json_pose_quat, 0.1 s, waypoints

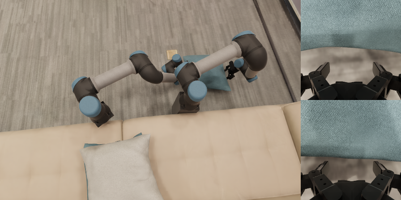R 307 -844 81, -2 42 -91, 98 -17 -10, 85. L 377 -434 74, -16 -37 -92, -98 16 11, 85. Camera -294 10 1534, 30 -5 -95, -15 -99 0
{"right": {"position": [0.307, -0.844, 0.081], "rotation": [0.174, -0.755, -0.619, -0.127], "gripper": 0.085}, "left": {"position": [0.377, -0.434, 0.074], "rotation": [0.185, 0.641, -0.740, 0.087], "gripper": 0.085}}

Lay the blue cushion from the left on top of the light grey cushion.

{"right": {"position": [0.308, -0.818, 0.104], "rotation": [0.178, -0.758, -0.614, -0.124]}, "left": {"position": [0.394, -0.420, 0.098], "rotation": [0.209, 0.625, -0.748, 0.073]}}
